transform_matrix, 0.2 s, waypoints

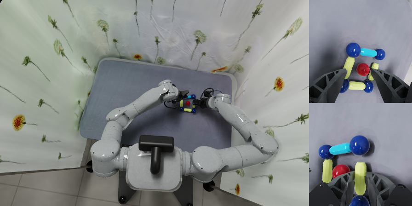R 393 -252 21, 24 45 -86, 1 -89 -46, 19. L 406 -163 67, 14 -47 -87, 33 -81 49, 45. Camera -5 8 1216, 31 1 -95, 7 -100 1
right matrix: 0.971 0.011 0.240 0.393 -0.100 -0.890 0.445 -0.252 0.219 -0.456 -0.863 0.021; gripper: 0.019
left matrix: 0.932 0.334 0.142 0.406 0.360 -0.808 -0.467 -0.163 -0.041 0.486 -0.873 0.067; gripper: 0.045

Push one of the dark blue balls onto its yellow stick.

right matrix: 0.971 0.010 0.240 0.393 -0.101 -0.889 0.446 -0.252 0.218 -0.457 -0.862 0.021; gripper: 0.006
left matrix: 0.867 0.482 0.130 0.418 0.485 -0.752 -0.445 -0.178 -0.117 0.449 -0.886 0.073
